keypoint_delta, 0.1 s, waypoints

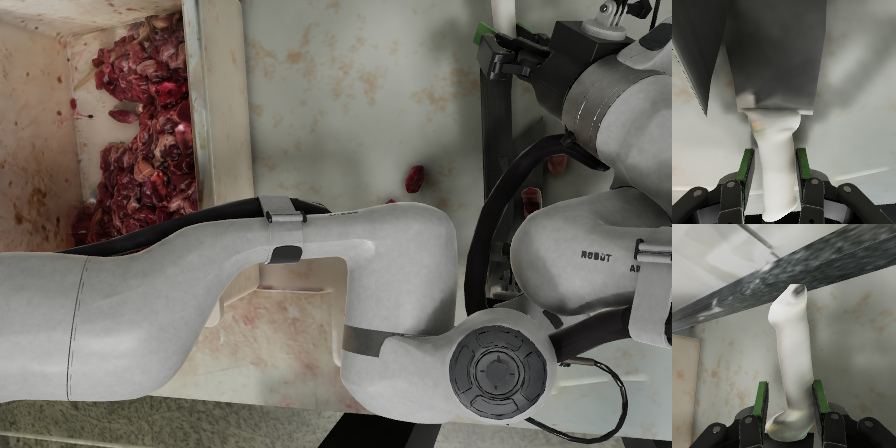R -28 760 159, -56 65 51, 78 62 8, 42. L -18 817 -199, 0 99 -17, 100 -1 -7, 41. Camera 841, -28 96 -7, 96 28 0

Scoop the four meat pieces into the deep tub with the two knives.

R501500501530524503468476497 L500502501461500503542500498
